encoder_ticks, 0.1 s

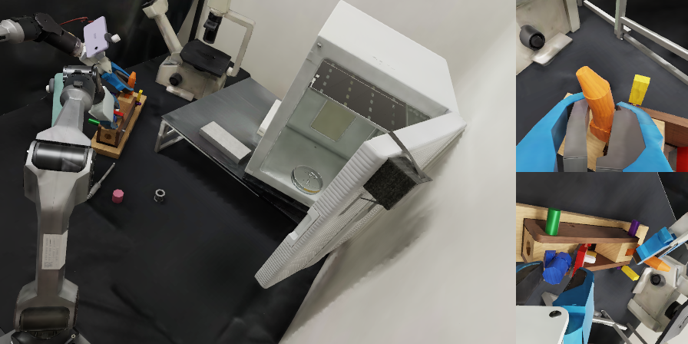R joints 45 114 -103 -13 46 50, 478 72 134, 58 29 -76, 51 60 62, 41. L joints 10 131 -116 -54 49 -150, 656 174 106, 67 -54 -50, -64 -77 -2, 22. Camera -174 -509 867, 74 13 -66, 47 -80 37
2561,3345,879,1904,2572,2612,41,2158,3542,725,1437,2604,337,22

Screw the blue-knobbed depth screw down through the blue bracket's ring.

2566,3350,879,1910,2576,2610,42,2159,3543,725,1439,2603,337,6
